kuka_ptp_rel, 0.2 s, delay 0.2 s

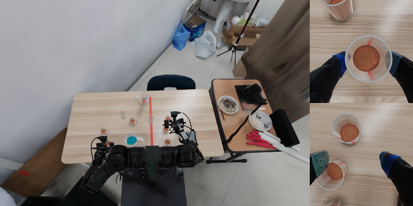R joints 10 27 -26 87 30 -17 -48, 341 -161 102, 57 5 -82, 10 -100 0, 70. L joints 36 -44 -2 86 -41 -4 11, 196 313 61, 64 0 -77, -2 -100 -1, 50. Camera -171 5 1276, 50 -3 -87, -3 -100 2

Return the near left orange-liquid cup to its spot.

R: GRIP(69.7)
L: PTP_REL {A1 -0.40, A2 0.38, A3 0.29, A4 -1.98, A5 0.20, A6 -0.95, A7 -1.26}
L: GRIP(46.6)
